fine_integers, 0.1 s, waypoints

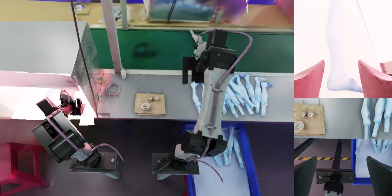R 276 -243 296, 47 2 -88, 2 -100 -1, 87. L 287 322 40, 84 -25 -48, -26 -96 3, 58. Camera -128 -36 885, 48 -1 -88, 2 -100 2
27611,-24279,29639,-30335,-202,-7537,8700,28718,32247,4031,25463,-3169,15082,5772

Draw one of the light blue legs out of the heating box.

27613,-24279,29643,-30334,-201,-7540,8700,29726,32989,3566,25769,-2903,15260,5692
